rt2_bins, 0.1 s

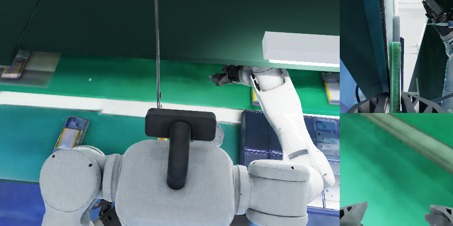R 569 -116 128, 55 54 -64, 71 -71 0, 57. L 119 102 4, 70 -72 0, 1 1 100, 8. Camera -246 -12 1044, 56 5 -83, 10 -100 0

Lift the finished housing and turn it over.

0 128 128 128 128 128 128 70 128 128 128 128 128 128 255
